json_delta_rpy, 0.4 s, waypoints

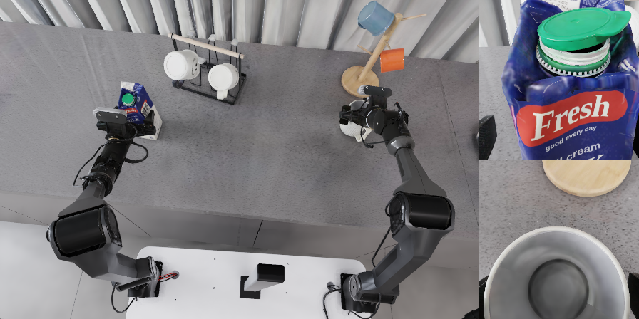R 501 -312 74, 59 -2 -80, -4 -100 0, 100. L 434 369 119, 96 -6 -27, -5 -100 3, 100. Camera -42 47 893, 41 1 -91, 6 -100 2

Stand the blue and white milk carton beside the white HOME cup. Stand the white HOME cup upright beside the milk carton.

{"right": {"position": {"x": 3.6, "y": 4.7, "z": 0.6}, "rotation": {"roll": 0.2, "pitch": -1.4, "yaw": 0.1}, "grip": 0.58}, "left": {"position": {"x": 0.5, "y": -8.0, "z": 10.0}, "rotation": {"roll": 2.1, "pitch": -1.6, "yaw": -2.0}, "grip": 0.47}}
